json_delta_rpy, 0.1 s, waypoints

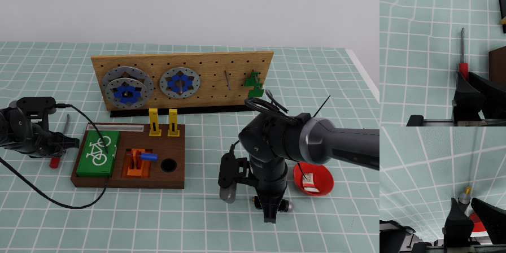R 265 -149 26, -5 -23 -97, 98 -19 -1, 39. L 391 331 17, 44 2 -90, 5 -100 0, 18. Camera 34 32 551, 63 -2 -78, 0 -100 3

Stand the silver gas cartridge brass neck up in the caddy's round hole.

{"right": {"position": {"x": 3.5, "y": -3.1, "z": -5.6}, "rotation": {"roll": 0.3, "pitch": -0.1, "yaw": -0.1}}, "left": {"position": {"x": -0.2, "y": 1.1, "z": 0.5}, "rotation": {"roll": 0.4, "pitch": -0.1, "yaw": -0.7}, "grip": 0.00}}
